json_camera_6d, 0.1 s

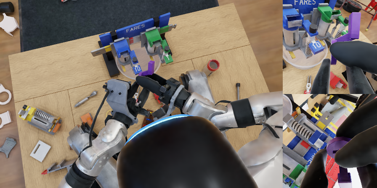R 8 -47 584, -83 -49 28, -44 25 -86, 35. L 1 -22 590, 41 -75 52, 90 25 -36, 21. Camera 942, 0 -22 -97
{"right": {"position": [0.008, -0.047, 0.584], "rotation": [-0.355, 0.835, 0.420, -0.436, 0.250, -0.865], "gripper": 0.035}, "left": {"position": [0.001, -0.022, 0.590], "rotation": [-0.140, -0.619, -0.773, 0.899, 0.247, -0.361], "gripper": 0.021}}

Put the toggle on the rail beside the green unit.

{"right": {"position": [0.008, -0.047, 0.584], "rotation": [-0.354, 0.835, 0.420, -0.437, 0.250, -0.864], "gripper": 0.000}, "left": {"position": [-0.001, -0.023, 0.591], "rotation": [-0.133, -0.618, -0.775, 0.904, 0.245, -0.350], "gripper": 0.021}}
